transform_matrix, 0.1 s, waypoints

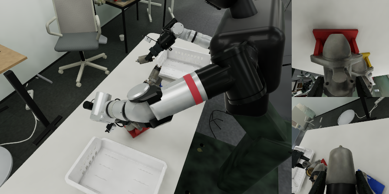R 461 -164 244, 52 61 -59, 31 -78 -54, 49. L 387 208 129, -16 -55 -82, 92 -39 8, 53. Camera 41 691 913, 31 -61 -73, -89 -45 0
right matrix: 0.795 0.313 0.519 0.461 -0.093 -0.784 0.614 -0.164 0.599 -0.537 -0.594 0.244; gripper: 0.049
left matrix: 0.363 0.918 -0.158 0.387 0.741 -0.387 -0.549 0.208 -0.565 0.082 -0.821 0.129; gripper: 0.053

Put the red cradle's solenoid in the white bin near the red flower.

right matrix: 0.743 0.126 0.658 0.412 -0.178 -0.910 0.375 -0.325 0.645 -0.396 -0.653 0.191; gripper: 0.006
left matrix: 0.357 0.921 -0.155 0.387 0.747 -0.381 -0.545 0.207 -0.561 0.079 -0.824 0.128; gripper: 0.011
